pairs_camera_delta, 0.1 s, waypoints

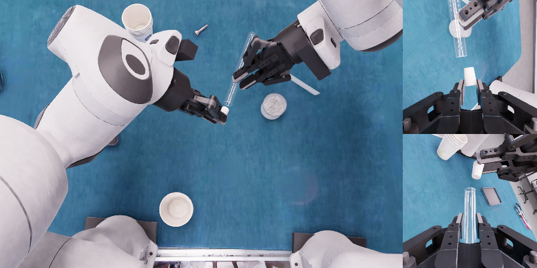R 92 -120 724, -75 47 47, -66 -46 -60, 18. L 27 -36 676, 67 35 66, 67 11 -74, 18. Camera 850, 0 -19 -98

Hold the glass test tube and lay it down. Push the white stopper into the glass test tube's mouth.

R: position x=-5 y=-1 z=-13 rotation rx=-0.5 ry=-1.8 rz=-0.2 grip=-18 | L: position x=+2 y=-5 z=+3 rotation rx=-1.7 ry=+0.7 rz=-0.6 grip=-18
